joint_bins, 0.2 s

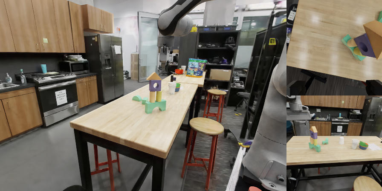R joints -1 -3 -12 -126 -2 124 7, 513 -119 324, 2 -2 -100, 45 -89 3, 78. Camera 90 588 405, 60 -74 -29, -77 -63 2

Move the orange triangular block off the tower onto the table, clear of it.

124 145 127 150 133 122 110 255
